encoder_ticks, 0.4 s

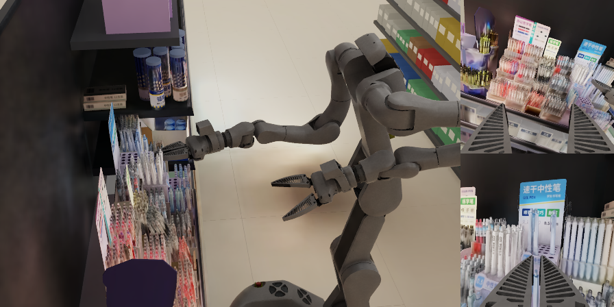R joints -74 -1 -13 -110 -3 -17 6, 688 -54 284, 96 29 -1, 29 -96 5, 12. L joints 166 17 -16 -168 -36 -3 14, 316 263 302, 95 1 -32, 11 -95 28, 119. Camera 621 1561 1385, -10 -82 -56, -99 12 0
1211,2038,1903,796,2017,1859,2112,12,3939,2241,1868,133,1636,2009,2210,119

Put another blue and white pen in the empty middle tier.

1286,2055,1886,655,1999,1613,2122,13,3939,2241,1868,133,1636,2009,2210,119
